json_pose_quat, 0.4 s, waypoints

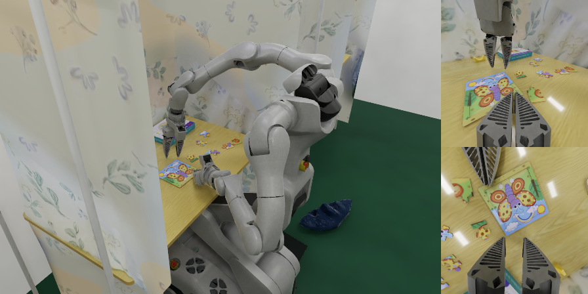R 602 -10 40, 15 6 -99, 49 86 13, 48. L 439 9 20, 75 -44 -49, -51 -86 0, 4. Camera -419 1022 1061, 48 -67 -56, -81 -58 0
{"right": {"position": [0.602, -0.010, 0.040], "rotation": [0.062, 0.256, 0.963, 0.049], "gripper": 0.048}, "left": {"position": [0.439, 0.009, 0.020], "rotation": [0.131, 0.833, -0.228, 0.487], "gripper": 0.004}}

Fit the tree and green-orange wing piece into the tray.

{"right": {"position": [0.535, -0.079, 0.033], "rotation": [0.000, 0.098, 0.995, 0.005], "gripper": 0.049}, "left": {"position": [0.439, 0.009, 0.021]}}
